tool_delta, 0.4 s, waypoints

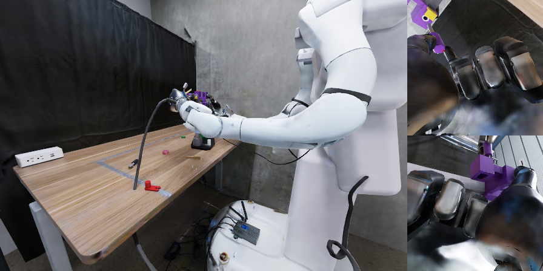R -8 7 827, -52 -50 -69, 83 -9 -56, 66, tips -31 -124 247, -30 -206 247, -5 -143 145, 21 -138 143, 37 -147 131. L -71 -6 748, 38 0 92, -92 0 38, 12, tips -39 155 227, -40 180 226, -20 155 132, 0 156 130, 15 166 116. Camera 294, 0 26 97, 100 0 0

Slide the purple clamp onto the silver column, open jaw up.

R503500500500500501456t500500500i500500500m500500500r500500500l500500500 L500500500500500500488t500500500i500500500r500500500
